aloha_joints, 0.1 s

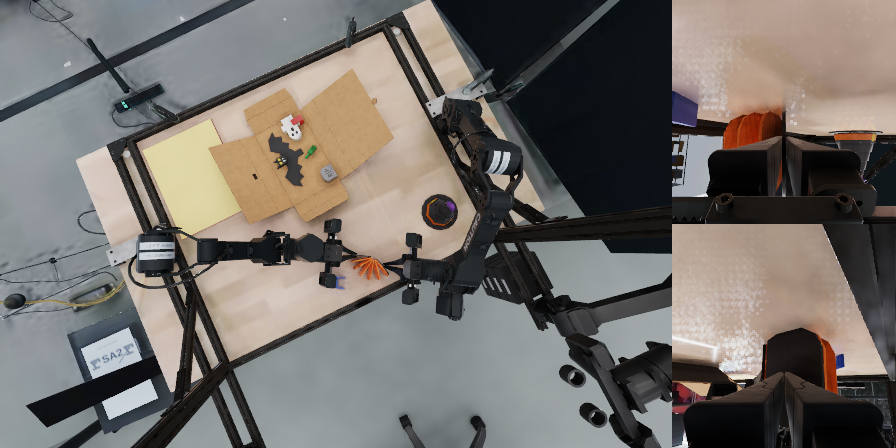R joints 59 135 96 -48 56 87, -301 -104 44, 42 71 -56, -86 50 -1, 0. L joints -23 125 60 36 7 3, -233 -28 32, -45 -75 -48, 86 -51 -1, 3. Camera -201 4 871, 8 -3 -100, -43 -90 -1
[-0.396, 2.178, 1.045, 0.636, 0.120, 0.061, 0.03, 1.023, 2.362, 1.679, -0.845, 0.980, 1.515, 0.00]

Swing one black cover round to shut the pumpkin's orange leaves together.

[-0.392, 2.177, 1.047, 0.637, 0.120, 0.061, 0.00, 1.019, 2.417, 1.742, -0.844, 1.032, 1.510, 0.00]
